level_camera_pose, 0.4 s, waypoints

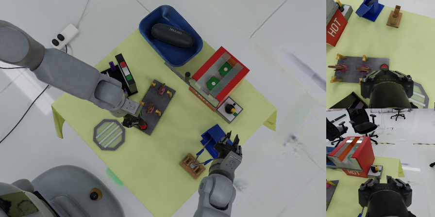R 243 1318 205, 32 68 66, 85 10 -52, 22. L -74 1414 256, 34 93 -16, -43 0 -90, 0. Camera 1448, 0 98 22, 100 0 0
R561829301532568566585510448022 L482854314534593484457500410000

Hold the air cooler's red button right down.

R563821288532567566588503453022 L481854314535592484457500410000
